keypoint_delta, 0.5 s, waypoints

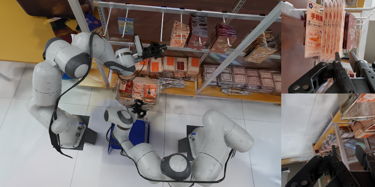R 60 1120 335, 73 60 34, -26 -21 94, 41. L 173 865 675, 95 -24 21, 20 -7 -98, 23. Camera 1583, 1 93 37, 100 -1 0

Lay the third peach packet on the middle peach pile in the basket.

R500500500499499504501501495 L502501499500500499500499499
